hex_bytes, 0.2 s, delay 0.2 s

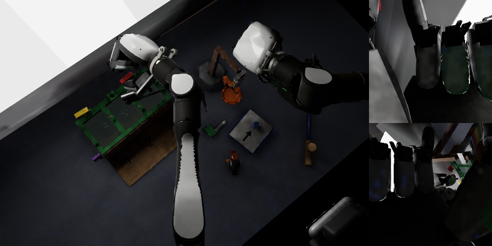R 188 990 376, 0 100 0, 64 0 -77, 70, tips 26 121 72, 30 27 78, 19 75 5, 35 73 -7, 50 72 -24. L -149 1074 367, -21 98 3, -51 -14 85, 26, tips 38 -104 66, 38 -52 68, 19 -76 8, 34 -74 -5, 46 -74 -24. Camera 1218, 0 97 22, 100 0 0

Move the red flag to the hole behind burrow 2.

8057FE80280680A80235C8008008008008008008008008008008008008008008007D48008707F18027ECAA1800800800800800800800800800800800800800800800
